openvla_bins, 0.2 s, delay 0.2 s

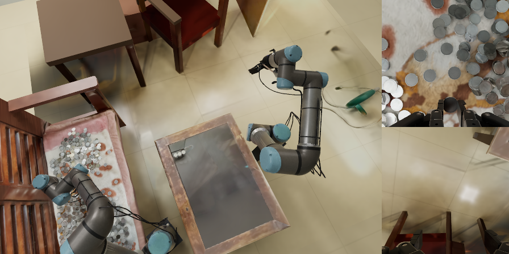R 374 -350 1284, -30 -6 95, -78 60 -20, 87. L -759 383 1413, 2 34 94, -29 90 -32, 23. Camera 1505, 0 -37 -93

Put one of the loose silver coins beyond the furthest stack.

128 128 128 128 128 128 255 163 93 134 128 140 160 0
